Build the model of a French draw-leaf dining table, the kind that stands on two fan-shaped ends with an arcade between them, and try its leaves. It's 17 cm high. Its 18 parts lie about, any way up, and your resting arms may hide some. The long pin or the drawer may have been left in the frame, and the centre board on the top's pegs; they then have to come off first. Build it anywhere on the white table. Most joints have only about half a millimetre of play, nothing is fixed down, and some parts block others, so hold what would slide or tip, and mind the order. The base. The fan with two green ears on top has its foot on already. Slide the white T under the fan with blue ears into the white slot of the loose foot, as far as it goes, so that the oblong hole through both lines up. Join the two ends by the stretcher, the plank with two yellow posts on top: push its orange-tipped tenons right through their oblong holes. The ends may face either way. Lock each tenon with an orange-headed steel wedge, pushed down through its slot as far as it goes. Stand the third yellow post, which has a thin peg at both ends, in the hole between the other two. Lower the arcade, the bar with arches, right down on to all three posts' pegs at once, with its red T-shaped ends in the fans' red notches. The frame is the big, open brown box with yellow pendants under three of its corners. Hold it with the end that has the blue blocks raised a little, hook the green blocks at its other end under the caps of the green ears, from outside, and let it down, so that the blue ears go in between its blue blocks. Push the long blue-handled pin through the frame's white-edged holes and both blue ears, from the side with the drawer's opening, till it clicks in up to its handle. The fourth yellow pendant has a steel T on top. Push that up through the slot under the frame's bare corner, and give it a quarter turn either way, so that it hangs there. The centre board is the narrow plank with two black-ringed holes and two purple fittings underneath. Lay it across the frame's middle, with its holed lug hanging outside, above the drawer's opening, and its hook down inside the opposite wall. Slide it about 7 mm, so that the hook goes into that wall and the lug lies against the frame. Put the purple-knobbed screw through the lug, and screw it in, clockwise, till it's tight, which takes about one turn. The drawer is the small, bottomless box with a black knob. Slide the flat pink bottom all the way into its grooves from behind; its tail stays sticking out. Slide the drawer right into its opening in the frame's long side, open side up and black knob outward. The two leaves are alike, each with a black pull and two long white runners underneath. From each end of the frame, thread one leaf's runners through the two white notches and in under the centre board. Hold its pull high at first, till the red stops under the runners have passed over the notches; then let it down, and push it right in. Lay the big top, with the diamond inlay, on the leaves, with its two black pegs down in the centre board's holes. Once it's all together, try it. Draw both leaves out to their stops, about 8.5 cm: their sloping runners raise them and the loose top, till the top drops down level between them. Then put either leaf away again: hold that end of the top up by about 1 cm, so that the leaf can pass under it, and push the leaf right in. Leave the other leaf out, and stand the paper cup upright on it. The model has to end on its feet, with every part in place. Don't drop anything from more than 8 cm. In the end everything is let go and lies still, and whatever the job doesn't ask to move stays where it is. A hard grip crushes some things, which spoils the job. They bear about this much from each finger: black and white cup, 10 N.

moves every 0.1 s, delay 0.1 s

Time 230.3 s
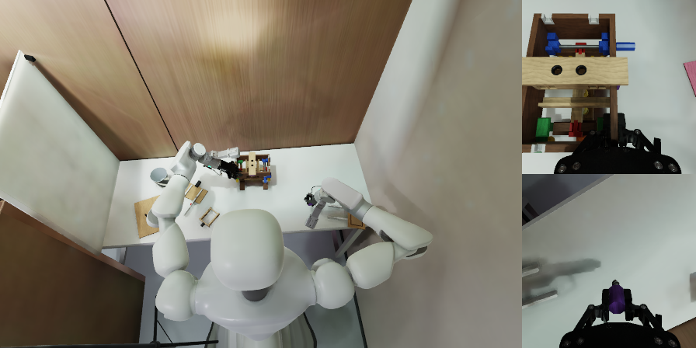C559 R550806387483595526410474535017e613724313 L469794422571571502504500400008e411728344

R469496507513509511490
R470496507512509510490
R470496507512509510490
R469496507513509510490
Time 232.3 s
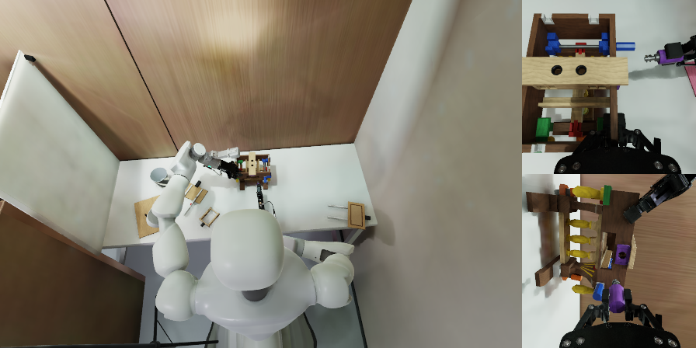C559 R489793405489509599490401508017e572789318 L469794423571571502504500400008e411728344

R486499506505505505490
R490500507505504504490e470517480
R492500506504503503490e472515477
R496503503501503502490
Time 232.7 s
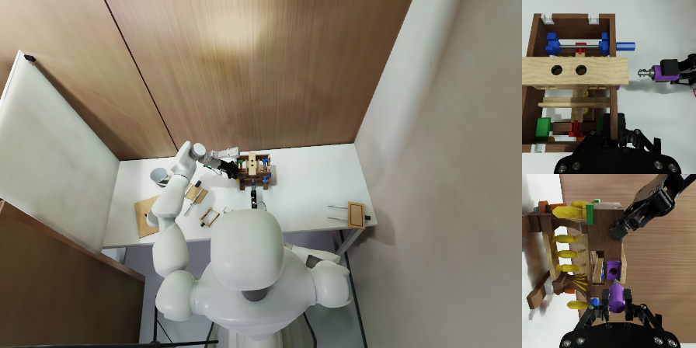C559 R483792407496501600498400500017e559796311 L469794423571571502504500400008e411728344

R499501504
R500499506e489506488
R499500507e487507484
R501503506
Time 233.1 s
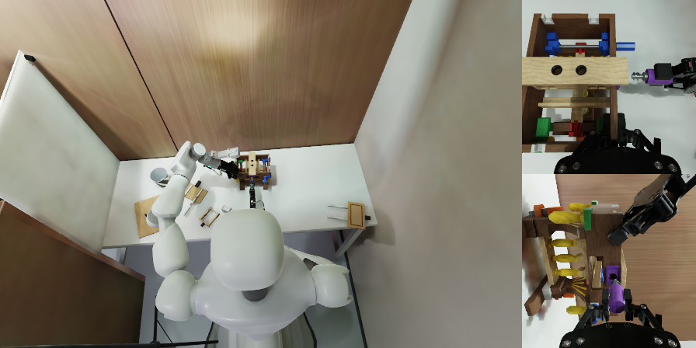C559 R482792409497499600499400499017e553799307 L469794423571571502504500400008e411728344

R501501506
R500499504e493502494
R499498502e494502494
hold
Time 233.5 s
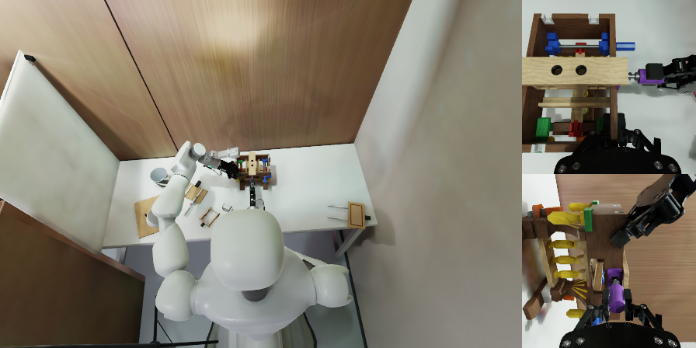C559 R482793411497500600499400500017e551800304 L469794423571571502504500400008e411728344

hold
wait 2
R501500500500499502490
R502500500500498503490
R502500501
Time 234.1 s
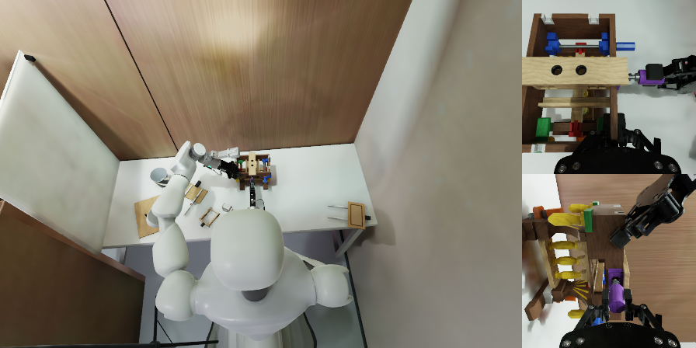C559 R482793411497500600501400500017e550800303 L469794423571571502504500400008e411728344

R501500503e495502493
R500499505e493502493
R501500504
R500500505
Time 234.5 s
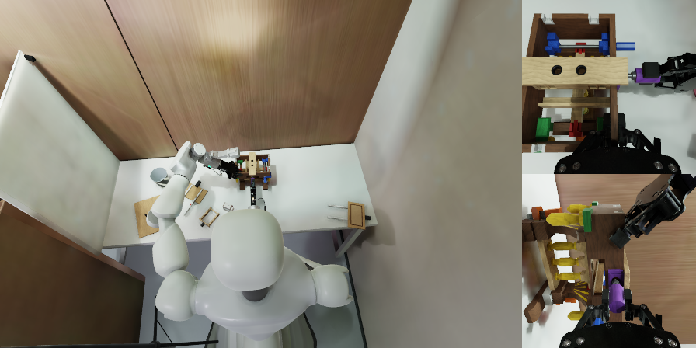C559 R483793412496500600501400500017e549801301 L469794423571571502504500400008e411728344

R499500505
R499498504
R500498502
R500498501
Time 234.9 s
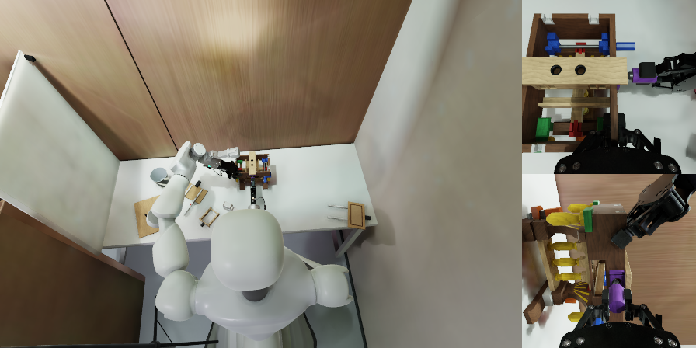C559 R483793414496500600501400500017e549801301 L469794423571571503504500400008e411728344

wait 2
R500499503
R499499506
R500500507
R500500506
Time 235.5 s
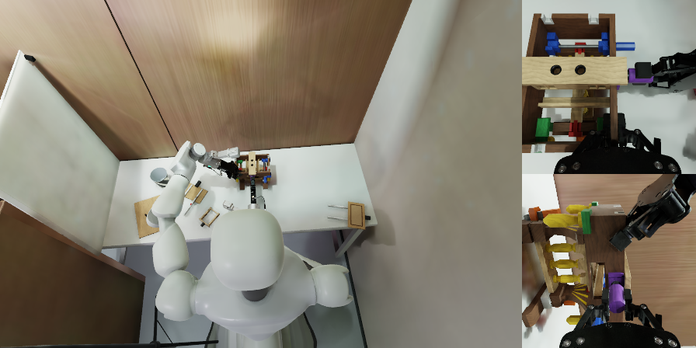C559 R483793415496500600502400500017e548801302 L469794423571571502504500400008e411728344

R500500504
R500500502
hold
hold
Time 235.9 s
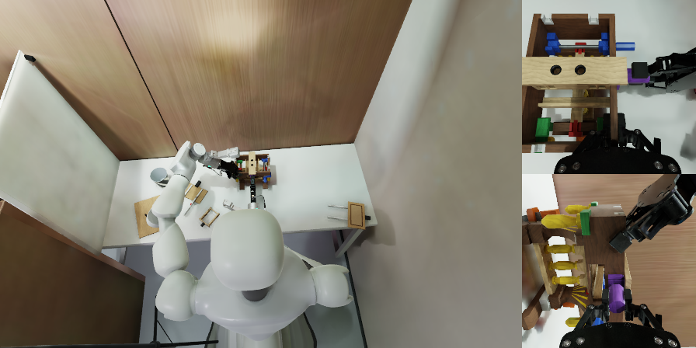C559 R482793416496500600502400500017e547801301 L468794423571571503504500400008e411728344

R500500501500500523507
R500500501500500545500
R502501500499501553500 L502501498
R503501500499501553500e475501476 L502501498
R502501499499501552500e483499484 L502501498
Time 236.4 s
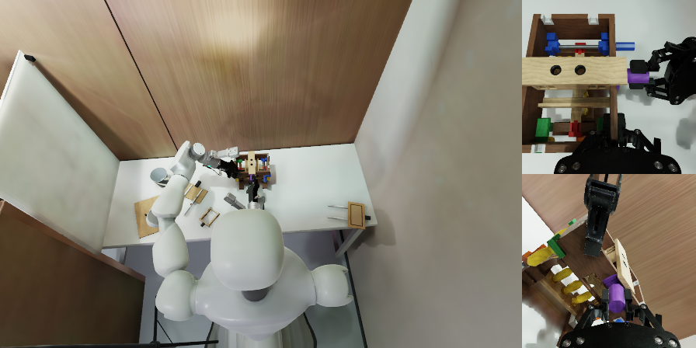C559 R482793417495499600560420503018e537802291 L468793423571571503504500400008e411728344

R502500499500500529500e495500494 L502501498e502502501
R502500499499500530500 L502501498
R501500500500500522500e498500497 Le502502501
R502500500500501507500e507501506 Le502502501
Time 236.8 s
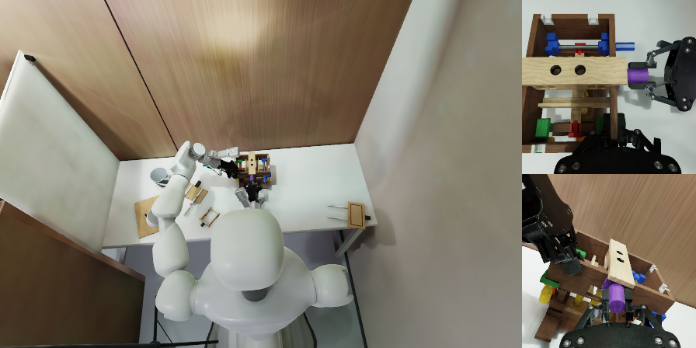C559 R482793417495500600592461505018e533802287 L468794423571571503504500400008e411728344

R501500501500500522500
R501500501500500522500e499500500 Le502502501
R501500500499501507500e508501506 Le502502501
R500500500500500521500
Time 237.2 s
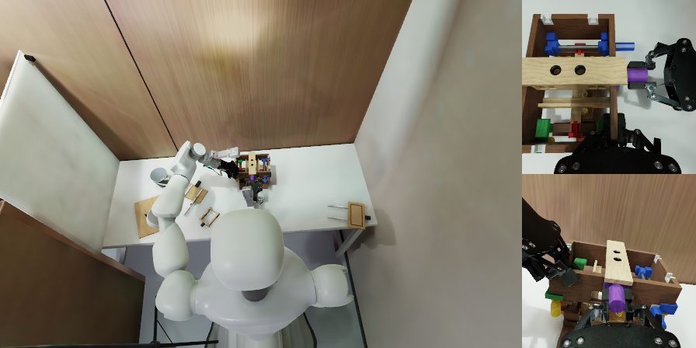C559 R482793417495500600598483504018e533802287 L469794423571571503504500400008e411728344

R500500500500500522500e501500500 Le502501501
R501500500499500529500e498500498
R500500500500500522500e503500501 Le502502501
R501500500500500529500
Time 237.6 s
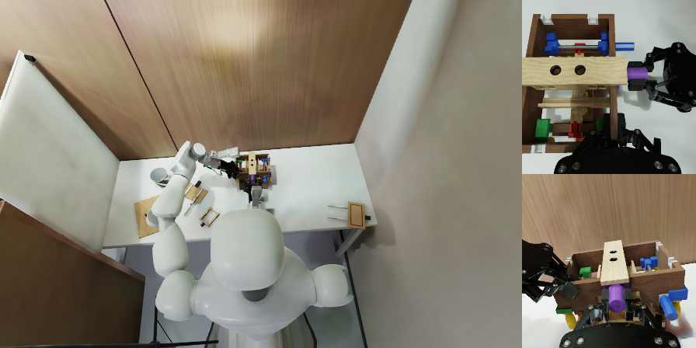C559 R482793417495500600598518505018e534802287 L469794423571571503504500400008e411728344

R500500500500500522500e502500501 Le502501501
R501500500499500529500
R500500501500500522500e503500503 Le502502501
R500500500500500529500e500500501
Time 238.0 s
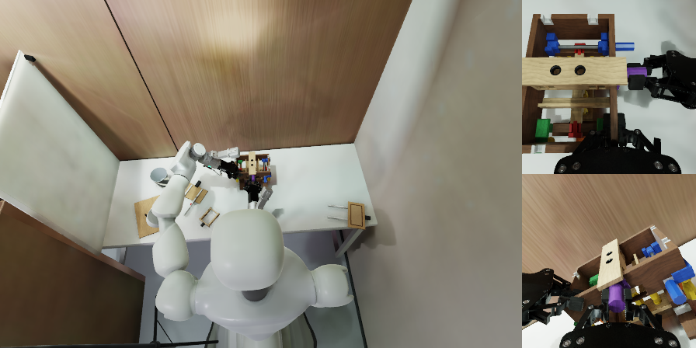C559 R482793417495500600584555504018e533802287 L469794423571570503504500400008e411728344

R500500500500499521500e504501503 Le502501501
R500500500499500528500
R500500500500500522500e502500503 Le502502501
R500501500500500529500e502500503
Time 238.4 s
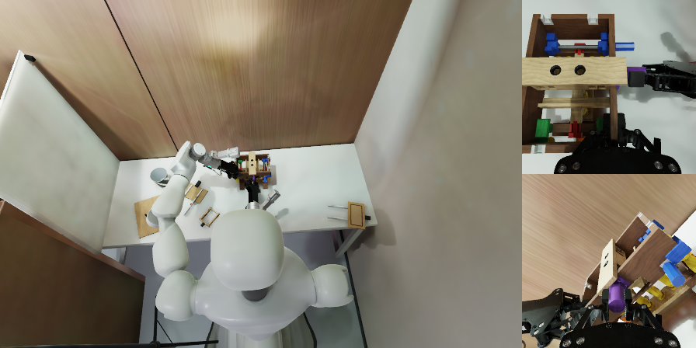C559 R482793417495500600560580503018e532802287 L469794423571570503504500400008e411728344

R500500501500500522500e506501505 Le502501501
R500500500499500528500
R500500500500499522500e502500502 Le502502501
R501500500500500529500e499500500
